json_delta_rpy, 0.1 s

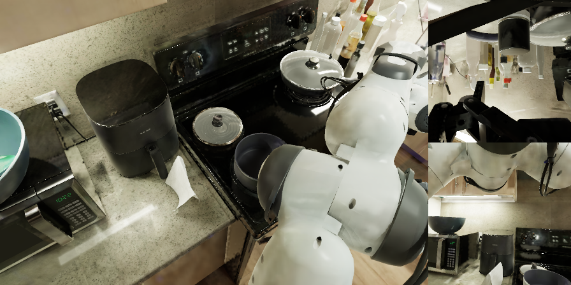R 499 -732 292, 70 -54 -47, 61 79 0, 88. Camera 86 18 883, 55 -23 -80, -39 -92 0

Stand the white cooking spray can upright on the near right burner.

{"done": true}
